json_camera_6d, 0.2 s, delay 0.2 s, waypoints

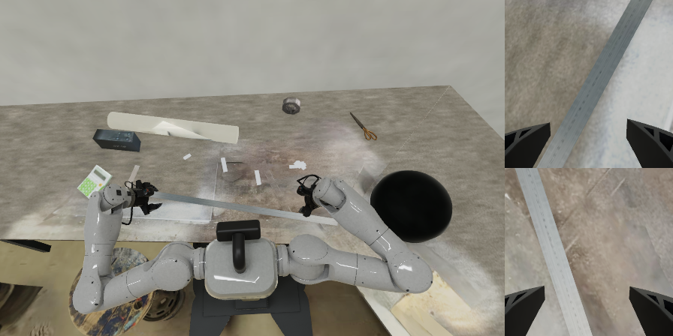R 228 146 1172, -17 24 96, 46 -84 29, 66. L -418 130 1233, 38 8 92, 35 91 -22, 68. Camera 1257, -2 -46 -89
{"right": {"position": [0.228, 0.146, 1.172], "rotation": [-0.869, -0.493, -0.034, 0.463, -0.836, 0.294], "gripper": 0.066}, "left": {"position": [-0.418, 0.130, 1.233], "rotation": [0.855, -0.406, -0.322, 0.348, 0.911, -0.223], "gripper": 0.068}}

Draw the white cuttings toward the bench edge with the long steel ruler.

{"right": {"position": [0.179, 0.178, 1.231], "rotation": [-0.956, -0.289, 0.042, 0.283, -0.879, 0.384], "gripper": 0.055}, "left": {"position": [-0.396, 0.119, 1.291], "rotation": [0.992, 0.030, -0.123, -0.077, 0.911, -0.404], "gripper": 0.055}}
